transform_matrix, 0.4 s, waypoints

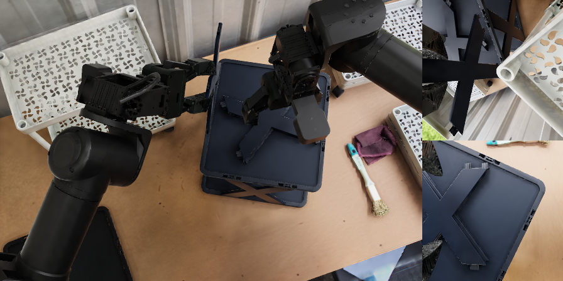R 479 -198 199, -4 1 -100, 6 100 1, 90. L 544 -80 317, 21 -69 -69, 70 -38 60, 32. Camera 175 51 1131, 31 -11 -95, -33 -94 0
right matrix: -0.997 0.059 -0.041 0.479 0.058 0.998 0.009 -0.198 0.042 0.007 -0.999 0.199; gripper: 0.090
left matrix: 0.677 0.705 0.211 0.544 0.615 -0.385 -0.688 -0.080 -0.404 0.596 -0.694 0.317; gripper: 0.032

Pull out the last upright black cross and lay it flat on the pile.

right matrix: -0.994 0.059 -0.096 0.467 0.059 0.998 0.004 -0.220 0.096 -0.001 -0.995 0.227; gripper: 0.088
left matrix: 0.784 0.514 0.349 0.537 0.607 -0.514 -0.606 -0.097 -0.132 0.687 -0.715 0.332; gripper: 0.000
